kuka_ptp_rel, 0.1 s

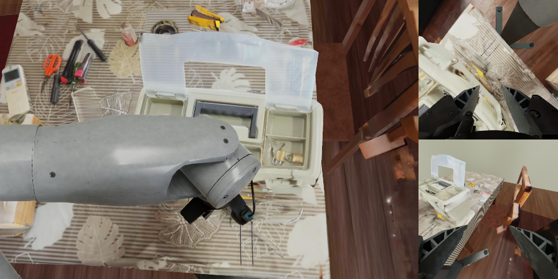R joints 15 57 -8 -129 54 31 50, 256 -395 266, 77 31 -56, 39 -92 3, 78. L joints -27 -59 23 -121 -30 34 -68, 277 42 192, -1 0 -100, -70 72 1, 41. Camera 161 10 859, 33 7 -94, 2 -100 -6

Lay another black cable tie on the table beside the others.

L: PTP_REL {A1 -0.32, A2 -0.04, A3 0.03, A4 0.56, A5 -0.13, A6 0.44, A7 -0.32}
L: GRIP(41.8)
